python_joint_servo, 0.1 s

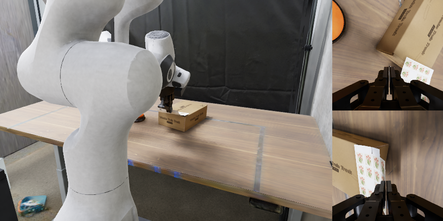R joints -2 11 9 -154 0 194 53, 518 -178 121, 48 9 -87, -88 4 -48, 2. L joints -1 26 -27 -122 -54 166 -42, 577 -52 122, 23 -52 -82, 35 -75 57, 2. Camera -298 -520 427, 86 38 -34, 40 -92 0
right.servo_j([-0.028, 0.187, 0.152, -2.686, -0.003, 3.381, 0.922])
right.gripper.move(0.002)
left.servo_j([-0.017, 0.462, -0.468, -2.124, -0.943, 2.900, -0.728])
left.gripper.move(0.002)

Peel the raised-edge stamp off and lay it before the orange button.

right.servo_j([-0.130, 0.129, 0.236, -2.754, -0.065, 3.317, 0.972])
right.gripper.move(0.000)
left.servo_j([0.147, 0.378, -0.598, -2.279, -1.182, 2.918, -0.450])
left.gripper.move(0.000)
